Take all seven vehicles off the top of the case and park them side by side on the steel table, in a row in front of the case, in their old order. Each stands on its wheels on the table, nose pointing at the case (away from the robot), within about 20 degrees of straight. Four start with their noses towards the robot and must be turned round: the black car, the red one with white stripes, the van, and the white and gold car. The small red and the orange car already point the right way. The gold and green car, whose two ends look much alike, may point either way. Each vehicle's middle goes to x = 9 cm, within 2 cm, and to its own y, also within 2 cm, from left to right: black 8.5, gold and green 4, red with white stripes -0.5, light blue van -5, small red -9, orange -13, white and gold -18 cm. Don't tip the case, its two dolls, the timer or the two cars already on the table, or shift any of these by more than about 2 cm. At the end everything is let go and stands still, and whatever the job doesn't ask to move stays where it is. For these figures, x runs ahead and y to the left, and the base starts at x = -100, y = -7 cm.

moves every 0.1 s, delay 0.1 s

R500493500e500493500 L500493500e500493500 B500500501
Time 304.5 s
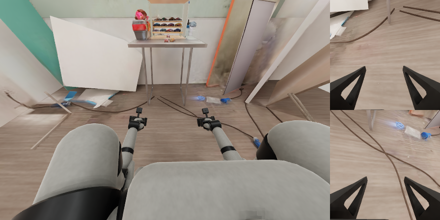C543 R585655387514568572598478502090e575599271 L443652387486565574598521500089e455599270

R500487499e500486499 L501486500e501486500
R500481499e500480499 L501480500e501480500
R499479499e500478499 L501478500e500478500
R500478499e500478499 L501478500e500478500
R500479499e500478499 L501478500e501478500
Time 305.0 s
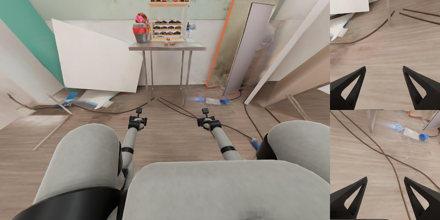C544 R587657382515568572598478500090e575602266 L444655384487565575598521499089e455602266

R499480499e500478500 L501478500e501478500
R500479499e500478499 L501478500e500478500
R500478500e500478499 L500478500e500478500
R500479499e500478499 L501478500e501478500
R499478499e500478499 L501478500e501478500
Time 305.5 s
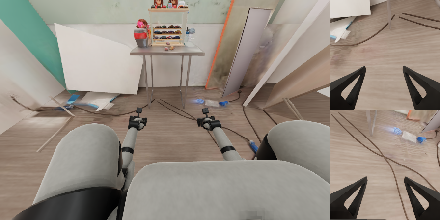C543 R588658386513568572598478502090e579602271 L446655386486565574598521500089e459602268

R499478500e500478499 L501478500e500478500
R500479499e500478500 L501479499e500478500
R500479499e500478499 L501478500e501478500
R500478499e500478499 L501478500e501478500
R500479499e500478499 L501478500e501478500
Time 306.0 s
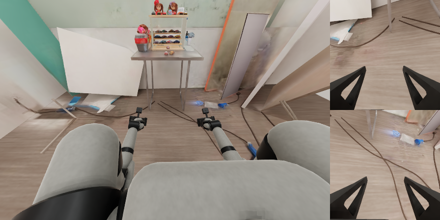C544 R586663383514568572598478502090e575607267 L443660383486565575598521500089e456607266

R499479499e500478500 L501478500e500478500
R499479499e500478499 L501478500e500478500
R500479499e500478499 L501478500e500478500
R500479499e500478500 L501479499e501478500
R500478499e500478500 L501478499e501478500
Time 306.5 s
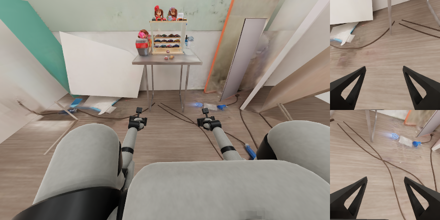C544 R584656382513568572598478503090e575601266 L442654381485565574598521501089e455601263

R500478499e500478500 L501479499e501478500
R500478500e500478500 L501479499e500478500
R500479500e500478500 L501479500e500478500
R500482499e500481500 L501482499e501481500
R500488500e500488499 L501489499e501488499
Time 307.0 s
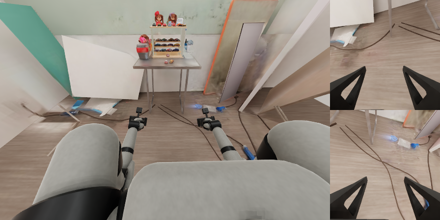C544 R585659384513568572598478502090e575605268 L442657383486565574598521500089e456604266

R500494500e500495500 L501495499e501495500
Re500499499 Le500499500
Re500500499 Le500500500
Re500500499 Le500500500
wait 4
R500492500e500492500 L500492500e500492500
R500485500e500485500 L500485500e500485500
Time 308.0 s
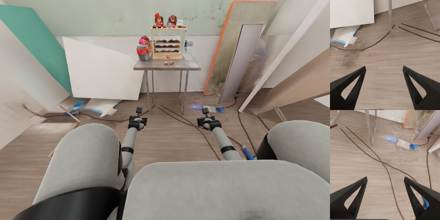C543 R588659380514568572598478501090e577603264 L445656381486565575598521500089e457603263

R500479500e500480500 L500479500e500479500
R500478500e500478500 L500478500e500478500
R500477500e500478500 L500478500e500478500
R500477500e500478500 L500478500e500478500
R500477500e500478500 L500478500e500478500
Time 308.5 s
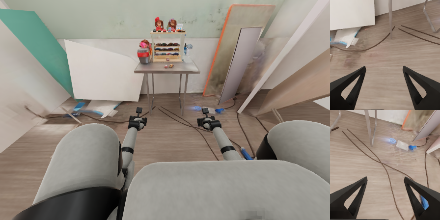C544 R587658383514568573598478502090e577602267 L444655383486565574598521500089e457602265

R500478500e500478500 L500478500e500478500
R500478500e500478500 L500477501e500478500
R500478500e500478500 L500477501e500477500
R500478500e500478500 L500478500e500477500
R500478500e500477500 L500479499e500477500
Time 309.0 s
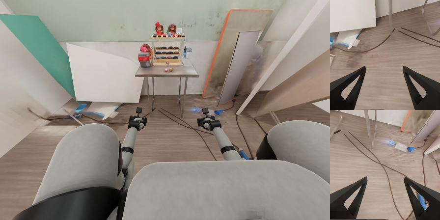C544 R580663384514568572598478501090e570607268 L438660384486565575598521500089e450607267

R500477500e500478500 L500479499e500478500
R500478500e500478500 L500478500e500478500
R500478500e500478500 L500478500e500478500
R500477500e500478500 L500478500e500478500
R500477500e500478500 L500478500e500477500
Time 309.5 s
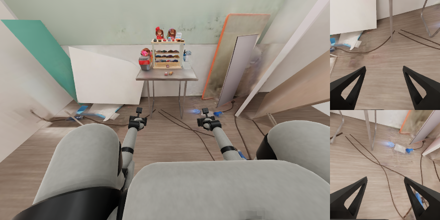C544 R586658383515568572598478500090e574602267 L444655385487565575598521498089e455602267

R500478500e500478500 L500478500e500477500
R500478500e500478500 L501478500e500478500
R500477500e500478500 L500478500e500478500
R500478500e500478500 L500478500e500478500
R500478499e500477500 L500478500e500477500
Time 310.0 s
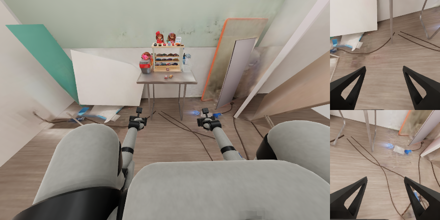C544 R586660382514568572598478501090e575605266 L444657383487565575598521499089e455604266

R500478500e500477500 L500478500e500477500
R500477500e500478500 L500478499e500478500
R500477500e500478500 L500478500e500478500
R500478500e500478500 L500478500e500478500
R500478499e500478500 L500477500e500478500
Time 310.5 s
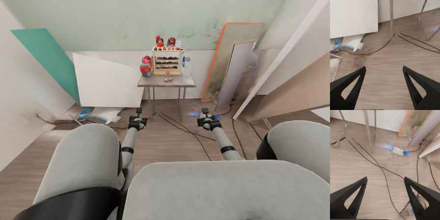C544 R584659382513568573598478503090e574603266 L441656380485565574598521501089e455603263

R500478500e500478500 L500477500e500478500
R500479499e500478500 L500478500e500478500
R500478500e500478500 L500478500e500478500
R500478500e500478500 L500477500e500478500
R500478500e500478500 L500477500e500478500
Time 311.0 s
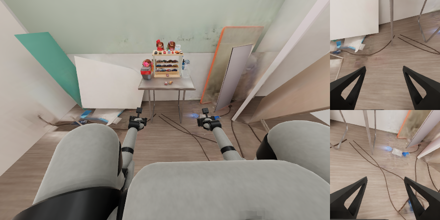C543 R582654381514568572598478502090e572599265 L440652381486565574598521500089e452599264

R500477500e500477500 L500478500e500477500
R500477500e500477500 L500477500e500477500
R500477500e500477500 L500477500e500477500
R500477500e500478500 L500477500e500478500
R500477500e500478500 L500477501e500478500
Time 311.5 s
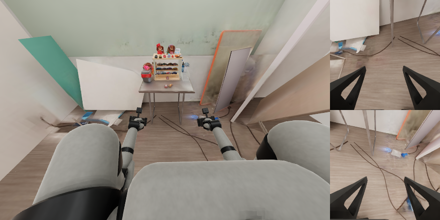C544 R587658383514568572598478501090e576603267 L444656383486565574598521499089e456603266

R500478500e500478500 L500477501e500478500
R500479499e500478500 L500478500e500478500
R500478499e500478500 L500478500e500478500
R500478500e500478500 L500477500e500478500
R500479499e500478500 L500477500e500478500
